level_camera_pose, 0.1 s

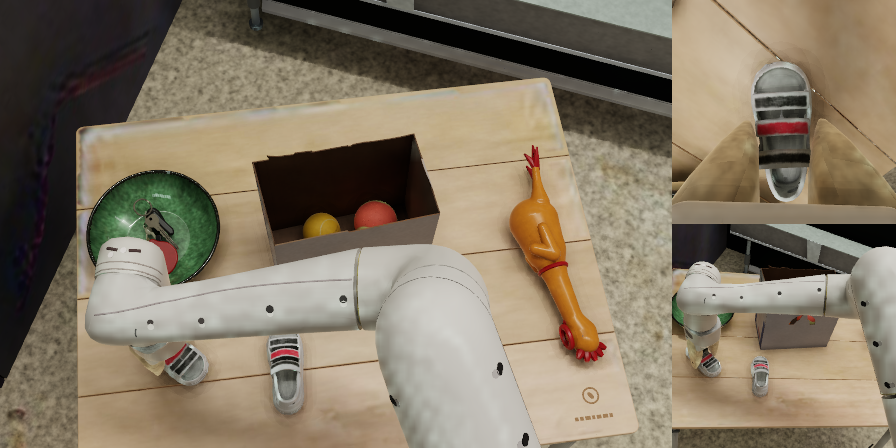R -243 1220 316, 0 100 0, -67 1 -74, 58. Camera 1253, 0 92 39, 100 0 0
R439805329500600500433501426058

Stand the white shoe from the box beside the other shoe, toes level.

R440803329500600501442501419017
